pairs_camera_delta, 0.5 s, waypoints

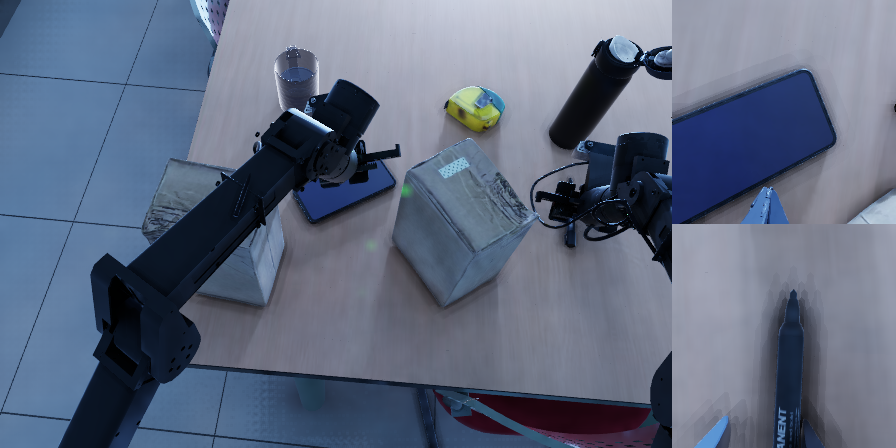R 389 -22 854, -3 2 100, 97 23 3, 35. L 23 -85 792, 22 -1 98, 97 -13 -22, 0. Camera 758, 1 -46 -89

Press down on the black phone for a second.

R: position x=+2 y=-5 z=-82 rotation rx=-0.1 ry=+1.2 rz=+0.5 grip=+1 | L: position x=-16 y=+20 z=+55 rotation rx=+3.3 ry=-10.7 rz=+7.0
